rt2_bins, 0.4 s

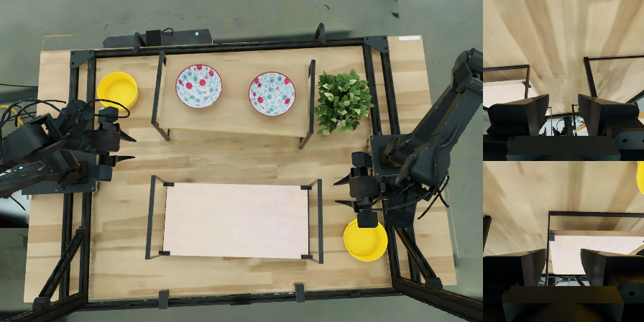R -101 -275 106, 1 71 -71, -100 3 1, 40. L 42 272 121, -2 -68 -74, 99 -11 7, 39. Camera -185 -20 1029, 19 0 -98, -5 -100 -1

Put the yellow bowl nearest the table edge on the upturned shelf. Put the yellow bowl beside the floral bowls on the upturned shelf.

0 122 119 127 111 131 131 128 145 136 127 142 124 128 128
